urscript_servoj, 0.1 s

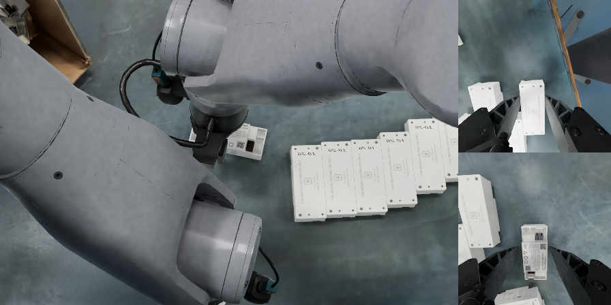R joints 2 -91 -52 -71 95 42 14, 400 4 21, -1 -1 -100, 97 -26 -1, 53. L joints -7 -88 53 -114 -86 38 10, 209 27 21, 0 1 -100, -97 26 0, 37. Camera 109 -6 857, 30 0 -95, 0 -100 0
servoj([0.0348, -1.5928, -0.9013, -1.2356, 1.6511, 0.7301, 0.2514]) # right
rq_move(84) # right
servoj([-0.1154, -1.5321, 0.9325, -1.9856, -1.5051, 0.6715, 0.1695]) # left
rq_move(134) # left

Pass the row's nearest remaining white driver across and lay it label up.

servoj([0.0867, -1.5737, -0.8860, -1.2850, 1.6659, 0.7486, 0.2515]) # right
rq_move(80) # right
servoj([-0.1704, -1.5111, 0.9060, -2.0364, -1.5289, 0.6890, 0.1598]) # left
rq_move(174) # left
